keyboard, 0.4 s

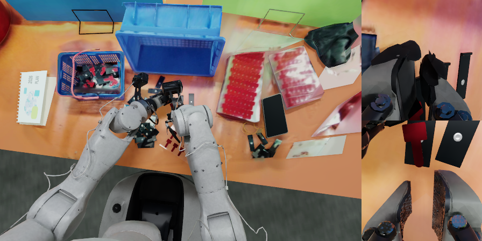R -14 818 173, -20 93 30, 96 13 25, 16. L -43 830 250, 58 61 55, 68 -72 8, 0. Camera 845, 0 99 17, 100 0 0

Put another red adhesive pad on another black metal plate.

R> d13 r4 s48 e15 l3 z4
